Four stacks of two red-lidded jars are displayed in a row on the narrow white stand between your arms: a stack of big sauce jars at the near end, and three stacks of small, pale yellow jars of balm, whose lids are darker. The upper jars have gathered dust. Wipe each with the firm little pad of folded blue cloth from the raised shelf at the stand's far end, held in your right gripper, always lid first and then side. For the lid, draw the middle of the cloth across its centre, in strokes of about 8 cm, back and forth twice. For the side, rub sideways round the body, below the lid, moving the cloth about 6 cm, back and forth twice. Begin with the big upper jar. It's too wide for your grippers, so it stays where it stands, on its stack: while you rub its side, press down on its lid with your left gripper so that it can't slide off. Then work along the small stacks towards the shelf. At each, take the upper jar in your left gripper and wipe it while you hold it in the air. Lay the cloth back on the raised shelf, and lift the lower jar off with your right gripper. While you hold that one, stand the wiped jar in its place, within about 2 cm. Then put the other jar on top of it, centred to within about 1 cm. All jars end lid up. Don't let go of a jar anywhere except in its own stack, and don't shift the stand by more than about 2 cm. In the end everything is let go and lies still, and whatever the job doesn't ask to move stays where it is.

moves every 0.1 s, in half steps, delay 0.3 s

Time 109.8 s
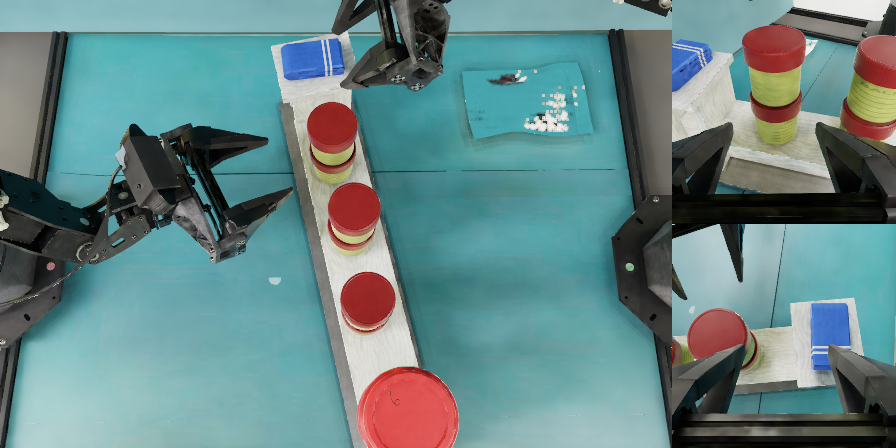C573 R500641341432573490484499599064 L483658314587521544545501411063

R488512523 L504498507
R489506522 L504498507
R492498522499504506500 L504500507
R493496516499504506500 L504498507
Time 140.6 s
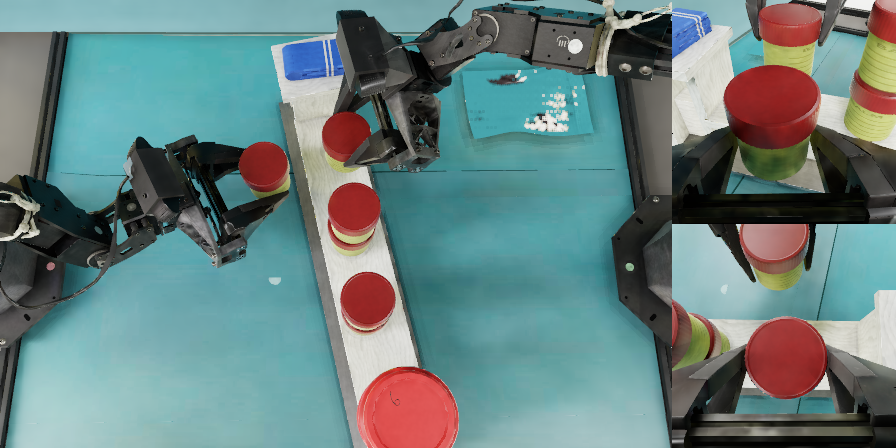C573 R504655321437575482473500596054 L482667314588521543544501410051

R549448519 L569500539
R538460515 L572500539
R522474511 L567504533
R511482507 L560510531
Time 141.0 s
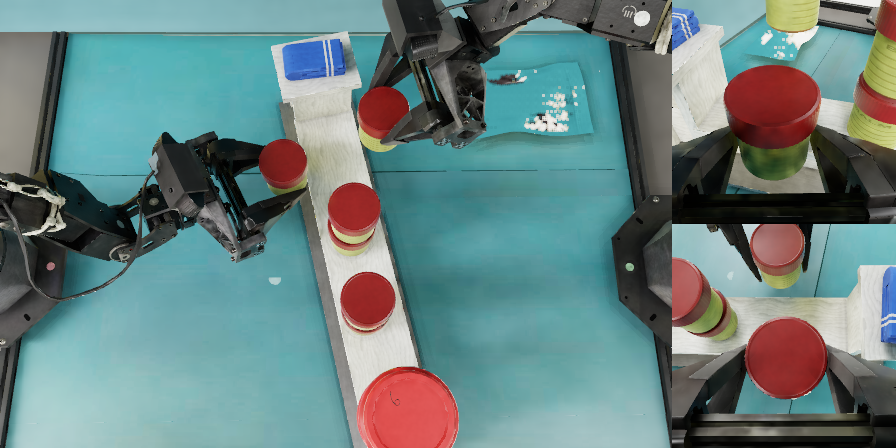C573 R514647324436575482474501597054 L491669318588522543544501410051

R505486506 L543516524
R504488507 L528518518
R504488507 L516516513
R504488507 L510512509
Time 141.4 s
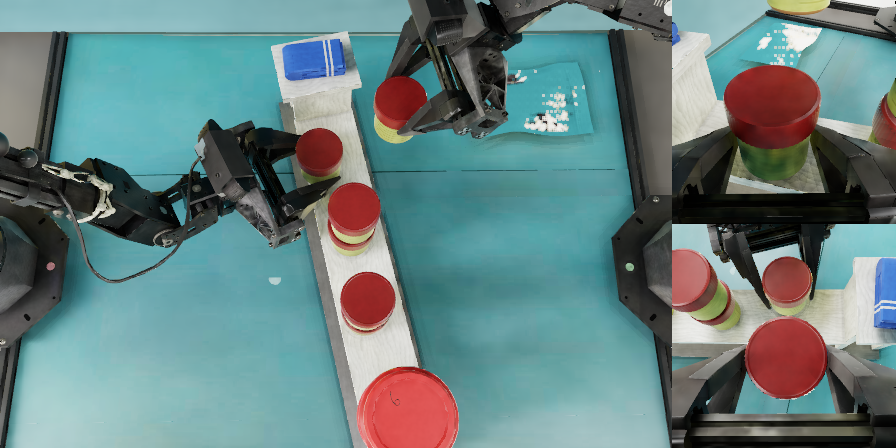C573 R516645325437575482474501597054 L499674322587523543544501410051

R504488507 L508508509500500497515
R504488507 L504506507500500500514
R504488507 L502502509498498501510
R501492504 L504494507
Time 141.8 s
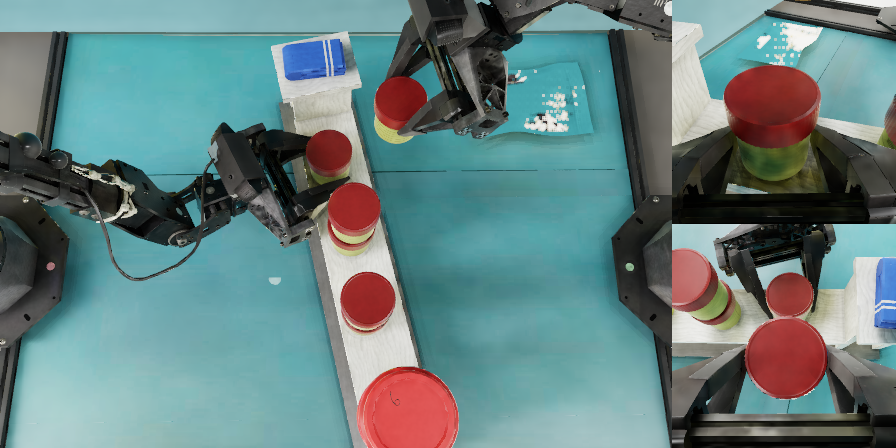C573 R516645325437575482474501597054 L501676322588521543543500410058

R490494500 L504494507
R479496497 L505492506
R457496492 L493488501
R436494486 L481486495
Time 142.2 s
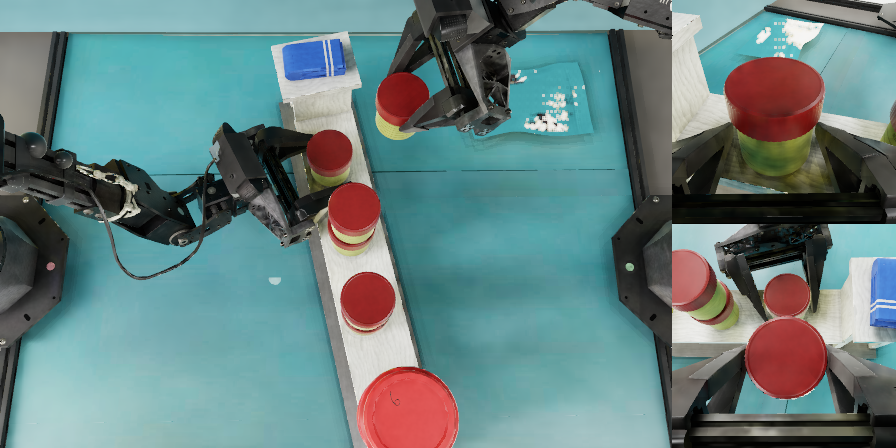C573 R516644325436575483475500597054 L501677323588522543544500410063

R425492482 L462478485
R422494481 L447468474
R429500483 L442454470
R438504484 L440452469
